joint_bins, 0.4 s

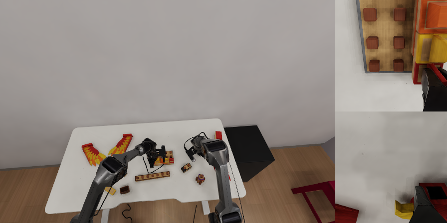R joints 7 135 -75 -27 29 -86, 406 -307 17, 11 -24 -96, 90 43 0, 27. L joints -38 139 -99 2 53 49, 359 22 59, 0 1 -100, -100 0 0, 5. Camera -61 -56 1073, 63 -4 -77, -8 -100 -1

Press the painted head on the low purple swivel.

128 128 127 130 128 126 0 128 131 129 128 124 128 0
